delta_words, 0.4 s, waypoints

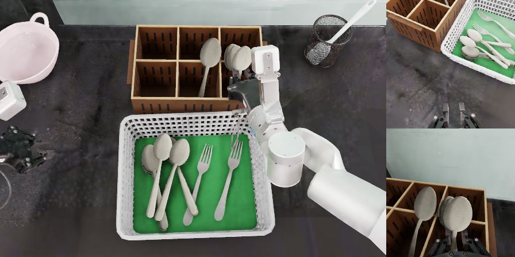R 98 749 465, -20 38 90, 98 1 21, 18. L -280 711 282, 56 76 33, 50 0 -86, 18. Camera 873, -1 91 41, 100 1 0

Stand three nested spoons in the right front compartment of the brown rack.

R right 35 up 38 near 59 tipnear 5 ccw 5 tipright 4 open 1 L right 118 down 16 near 5 tipnear 14 ccw 20 tipleft 5 open 1
